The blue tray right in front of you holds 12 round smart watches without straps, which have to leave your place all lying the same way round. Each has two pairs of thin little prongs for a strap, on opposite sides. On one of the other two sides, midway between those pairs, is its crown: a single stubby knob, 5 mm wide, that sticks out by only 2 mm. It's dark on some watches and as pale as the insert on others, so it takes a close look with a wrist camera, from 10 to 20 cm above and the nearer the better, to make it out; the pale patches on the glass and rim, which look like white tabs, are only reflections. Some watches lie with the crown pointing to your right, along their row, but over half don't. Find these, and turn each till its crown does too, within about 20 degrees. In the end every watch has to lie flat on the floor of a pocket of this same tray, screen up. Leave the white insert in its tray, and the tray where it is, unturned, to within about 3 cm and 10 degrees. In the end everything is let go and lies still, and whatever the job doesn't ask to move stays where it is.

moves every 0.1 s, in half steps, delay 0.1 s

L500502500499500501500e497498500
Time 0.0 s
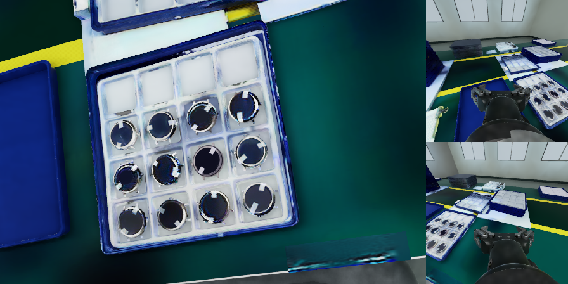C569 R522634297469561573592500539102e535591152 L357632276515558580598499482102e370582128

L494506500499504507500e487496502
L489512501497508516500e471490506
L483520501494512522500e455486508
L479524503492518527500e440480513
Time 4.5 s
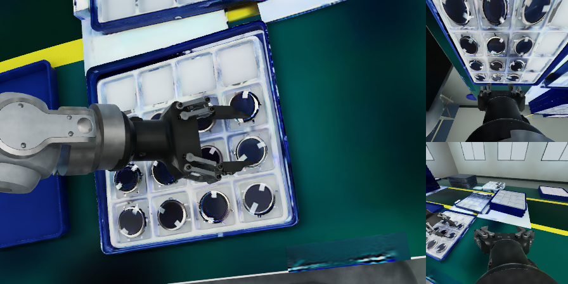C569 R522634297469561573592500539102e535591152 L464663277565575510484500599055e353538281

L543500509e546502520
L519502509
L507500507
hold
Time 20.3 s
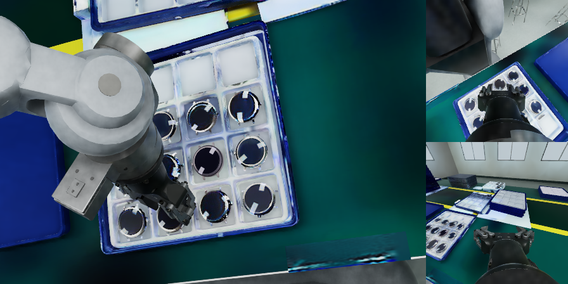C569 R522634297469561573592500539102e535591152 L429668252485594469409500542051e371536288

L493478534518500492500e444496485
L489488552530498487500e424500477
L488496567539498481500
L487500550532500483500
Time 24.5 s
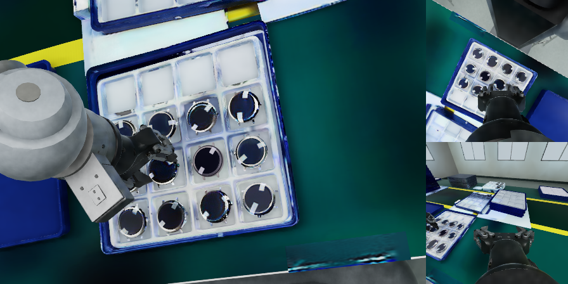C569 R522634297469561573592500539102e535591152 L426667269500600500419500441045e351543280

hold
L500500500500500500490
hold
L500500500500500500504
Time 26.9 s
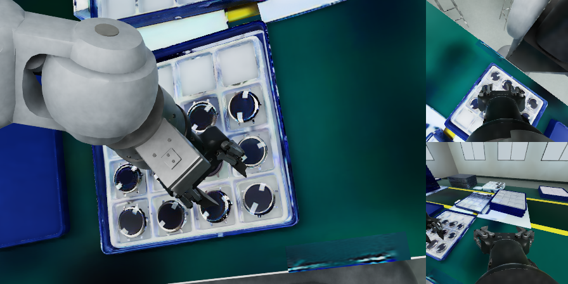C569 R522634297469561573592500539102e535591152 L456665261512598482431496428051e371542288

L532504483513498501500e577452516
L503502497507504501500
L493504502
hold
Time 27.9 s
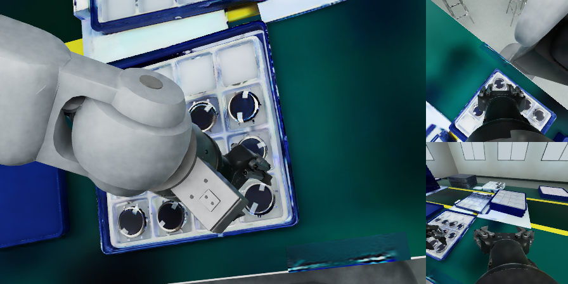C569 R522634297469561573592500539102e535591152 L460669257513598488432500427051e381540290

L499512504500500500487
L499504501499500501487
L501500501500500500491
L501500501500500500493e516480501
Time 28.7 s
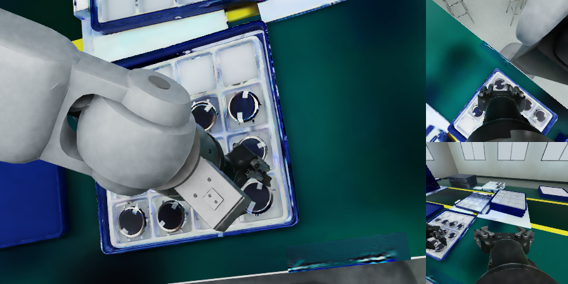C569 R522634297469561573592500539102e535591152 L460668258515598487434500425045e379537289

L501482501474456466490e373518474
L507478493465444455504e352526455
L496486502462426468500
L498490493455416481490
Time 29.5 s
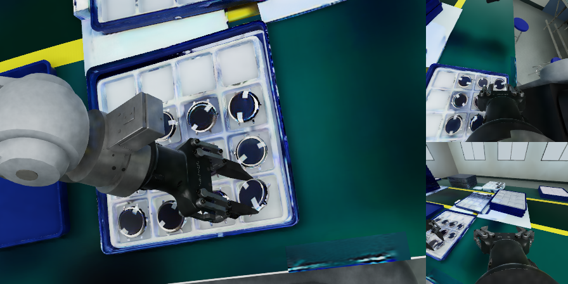C569 R522634297469561573592500539102e535591152 L459665259544589488535471411045e352550279

L503508494494422554500e629500560
L500512497510424558490e671488568
L491510495514440545490e644492546
L494506495514458523504
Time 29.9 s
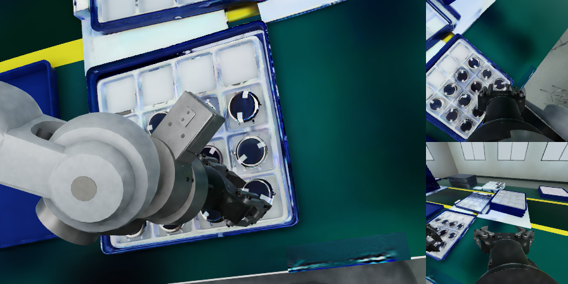C569 R522634297469561573592500539102e535591152 L460667257515599505580491440045e369554287

L493504505509478508500
L498502493501494501490
hold
hold
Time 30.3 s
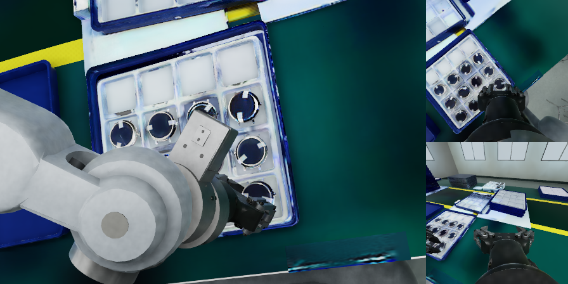C569 R522634297469561573592500539102e535591152 L459667258511599510585496448045e377555288

L497500500500498503504
hold
L499500501500500500490
hold
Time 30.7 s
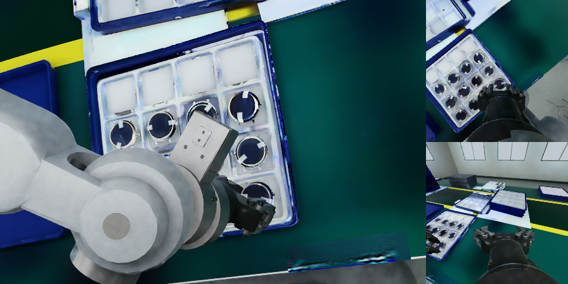C569 R522634297469561573592500539102e535591152 L459667258511599510586496448045e377555288

hold
L499500499499500501504
hold
L501500501501500501490
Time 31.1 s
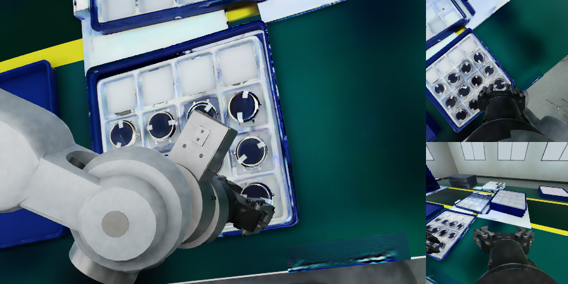C569 R522634297469561573592500539102e535591152 L459667257510599509586496449045e377555288

hold
hold
L500500500500500500504
hold
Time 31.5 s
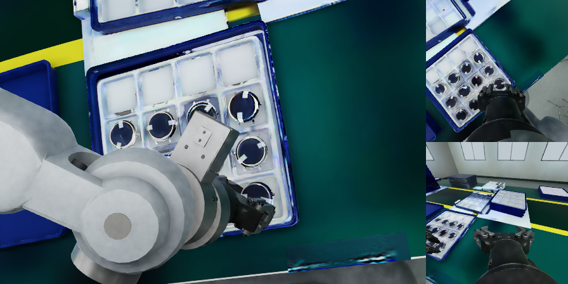C569 R522634297469561573592500539102e535591152 L459667258510599510586497448045e378555288

L500506500500500500490
L501512499
L500516497
L500514497500500500504e516486503
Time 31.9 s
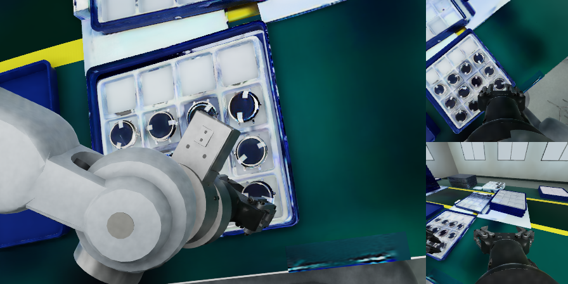C569 R522634297469561573592500539102e535591152 L459669258510599510586497448045e378555288

L500508500500500500514e516480506
L499502501500500500506
hold
L499500499
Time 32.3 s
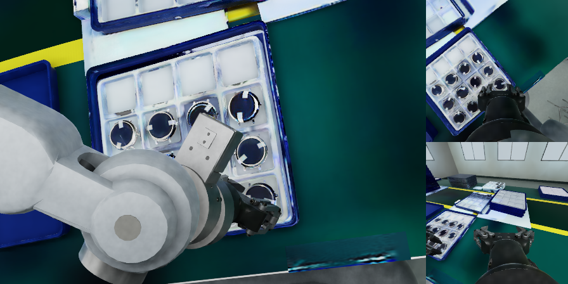C569 R522634297469561573592500539102e535591152 L460670258510599510586496448052e380553289

L497486500
L497474500
L498470511490502502500
L496476523479502503500
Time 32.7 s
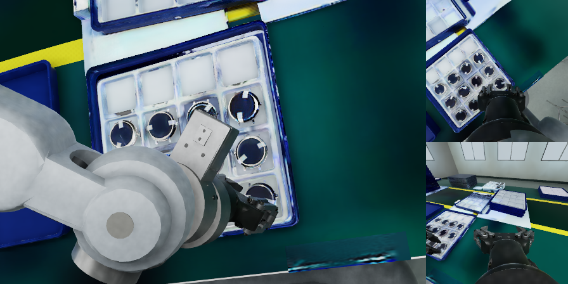C569 R522634297469561573592500539102e535591152 L459666257509599506585495447051e378551289

L495486568481500507500
L491494594484502512500
L495504587501500511500
L498512565513498509500
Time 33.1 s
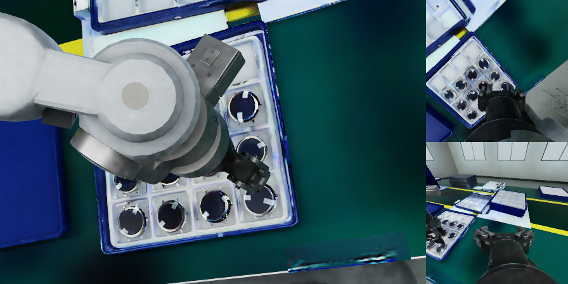C569 R522634297469561573592500539102e535591152 L457664272503600496585496447051e376547289

L498510520509500505500e511514502
L497504506e499514499
hold
hold
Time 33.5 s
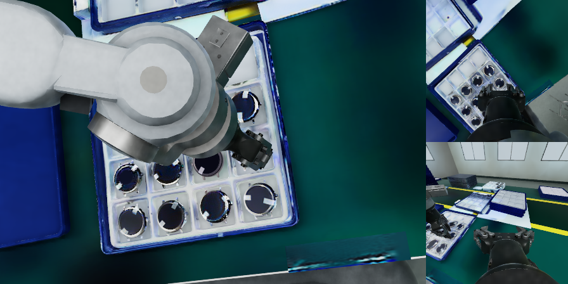C569 R522634297469561573592500539102e535591152 L457666274500600500585500447051e378547289

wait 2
L501510501
L501520501
L500524500
L499524499
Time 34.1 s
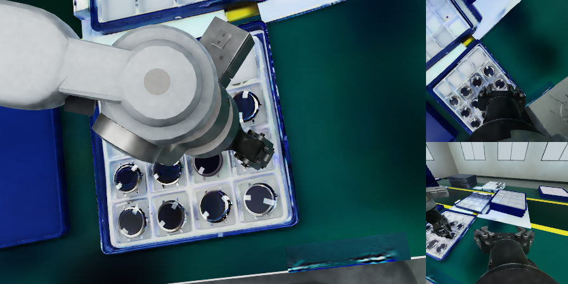C569 R522634297469561573592500539102e535591152 L457668274501600500585500447051e378549289

L500516500500502500487
L501506499500502500487
L501500499500500500490
L500500497499500501494
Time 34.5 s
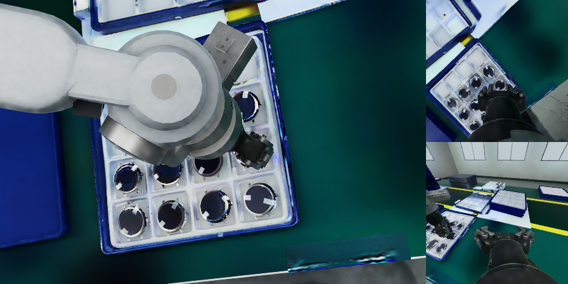C569 R522634297469561573592500539102e535591152 L457670274501600501585500447045e378550289

L500492497499500501494
L501482499500500500494
L501482501501516496504
L500486500501530493500
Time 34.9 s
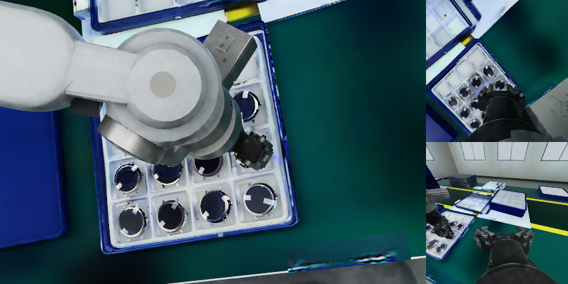C569 R522634297469561573592500539102e535591152 L457668274502600501582499443045e377549289

L499490499502548486500
L498492496503562479500
L493490493508570470500e440452486
L495488490512576463500e434440481
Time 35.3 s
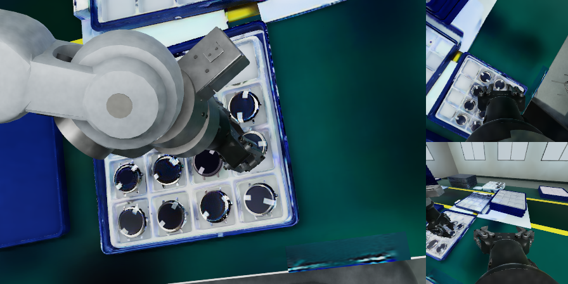C569 R522634297469561573592500539102e535591152 L459666276519598502550492414045e369544287

L488490489518580471500
L489494488523582478500
L494496489525584490500e534424504
L490500493527582500500e564422509
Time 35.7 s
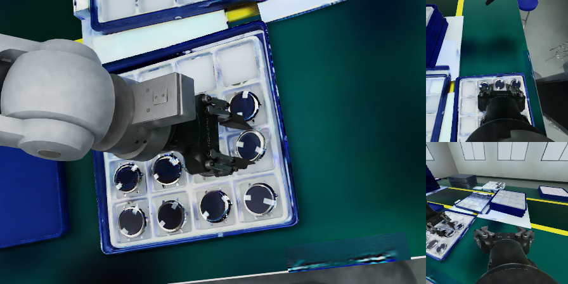C569 R522634297469561573592500539102e535591152 L458664275536593500492503400045e366533285

L494502497530584508500
L489506498529582515500
L497506497525584520500e583464507
L494508503523582526500e567488504
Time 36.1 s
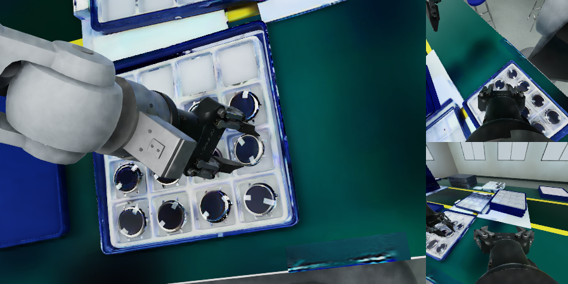C569 R522634297469561573592500539102e535591152 L458665274527596499434518427045e381522287

L500508506518580525500
L503506503514582526500
L502508504510582525500e495576514
L508508500507584522500e492588512
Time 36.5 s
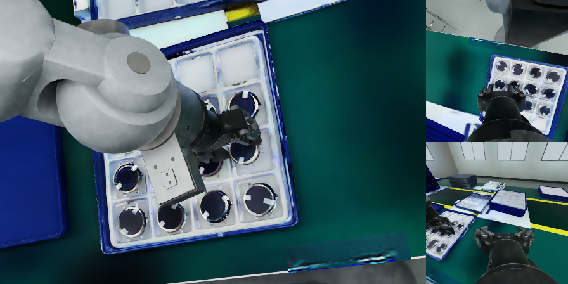C569 R522634297469561573592500539102e535591152 L457666274507600499402507482045e388526289

L504506501504576514500
L506504500500572506500
L500502503500556503500e489524501
L500500500500540503500e483530501
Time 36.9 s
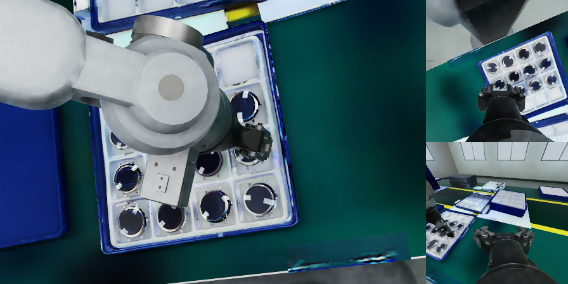C569 R522634297469561573592500539102e535591152 L458667274500600500406500534045e387536290

L500500497500518500500
hold
hold
hold
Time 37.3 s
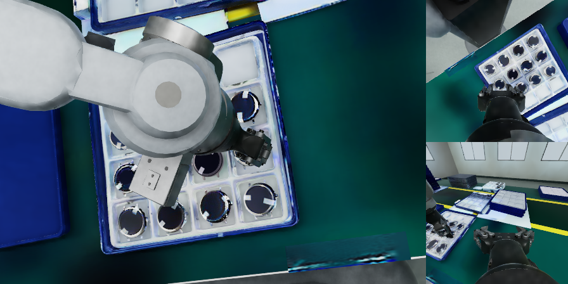C569 R522634297469561573592500539102e535591152 L458667274500600500409500541045e385539290

hold
L500506500
L501514499
L500516500e490534499
L500514500e487536499
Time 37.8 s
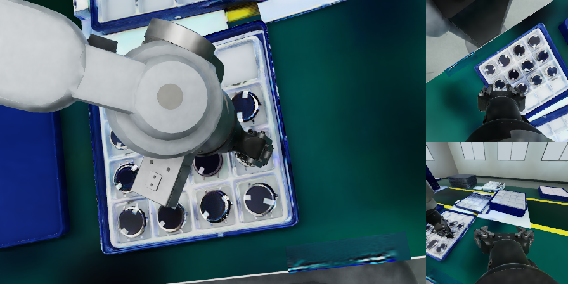C569 R522634297469561573592500539102e535591152 L458669274500600501409500542045e385540290

L500508500499500501514
L500502503500500500506
L500500503
L500498500
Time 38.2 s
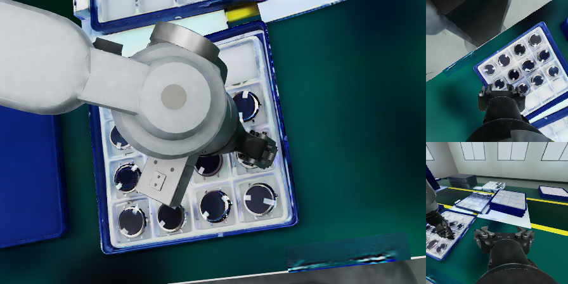C569 R522634297469561573592500539102e535591152 L458670274500600500409500541051e383544290

L500484500e487504499
L500472500e483498498
L486472495492500503500
L470478492486500506500
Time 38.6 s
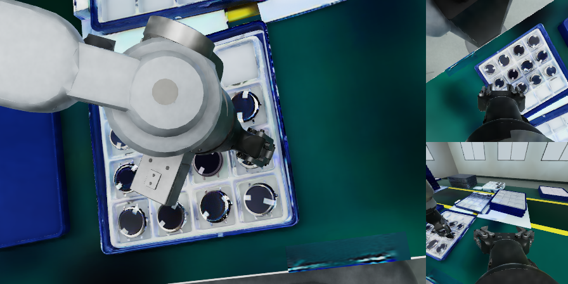C569 R522634297469561573592500539102e535591152 L457666273499600497409500542051e380543290

L445490499479500511500
L427496494471500514500
L435504501475498513500
L452508505483498509500
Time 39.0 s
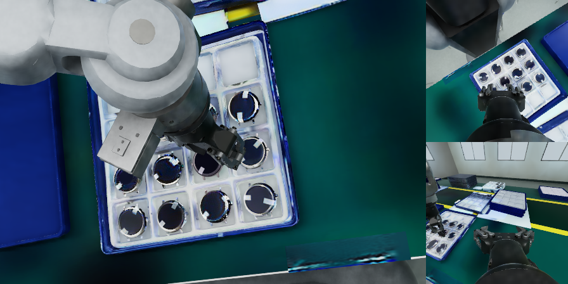C569 R522634297469561573592500539102e535591152 L445665271491598480409501542051e376541289

L475506501492498506500
L489504503
hold
hold
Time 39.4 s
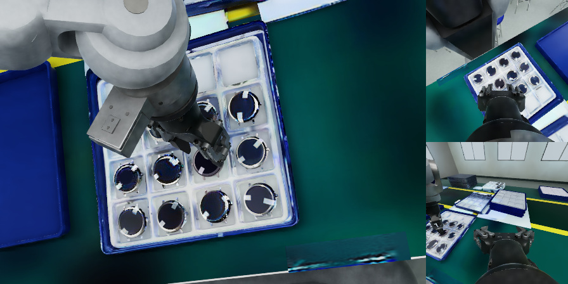C569 R522634297469561573592500539102e535591152 L442666271489597476409500541051e374542289

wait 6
L499510499
L497520497
L500524497
L503522500
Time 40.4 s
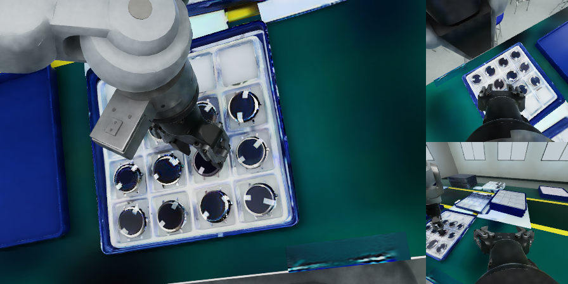C569 R522634297469561573592500539102e535591152 L441669271489596476409499541051e375543289

L501512501501500499487
L500504503501500499487
L501500501500500500491
L501498501500500500493
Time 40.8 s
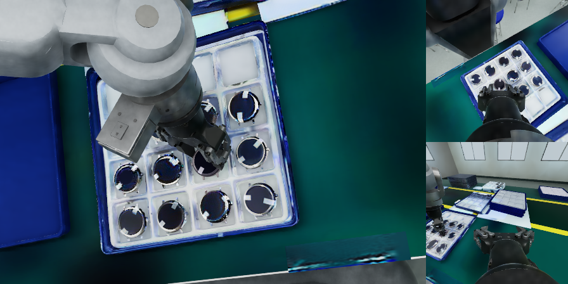C569 R522634297469561573592500539102e535591152 L442670271489597476409500541045e375545289

L500490500500500500493
L500482500500500500493
L501482501500484500490
L503486503501468499490
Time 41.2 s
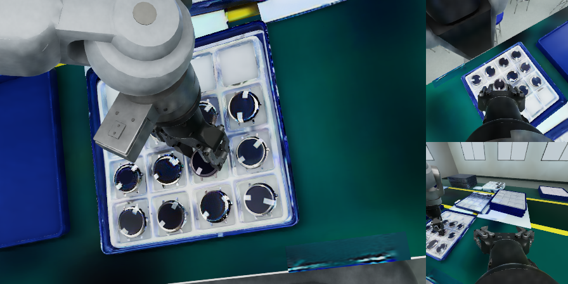C569 R522634297469561573592500539102e535591152 L442668270490596475407499537045e373544288

L500492503501446499504
L501494501500430500500e457492488
L501496501500416500500e448494483
L501496501501410499500
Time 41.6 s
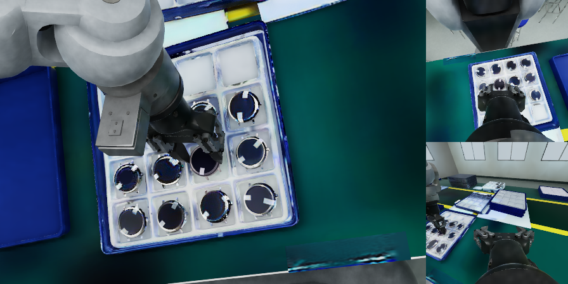C569 R522634297469561573592500539102e535591152 L442667271502597474401499489045e363544285

L499494499497410489500
L505492494495412476500e391510448
L503490497490414469500e383510430
L500488494487418467500
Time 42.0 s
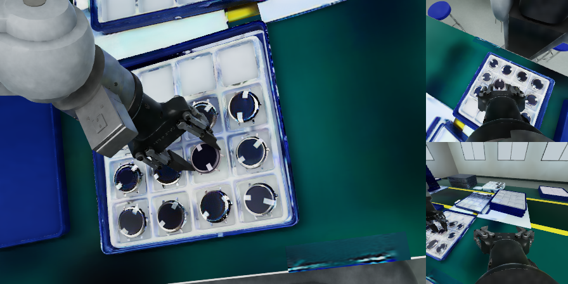C569 R522634297469561573592500539102e535591152 L443666272532593481429510431045e344547275

L497490494482414473500
L502490491476412476500e419532416
L506492500477412487500e450524442
L497502497475414501500
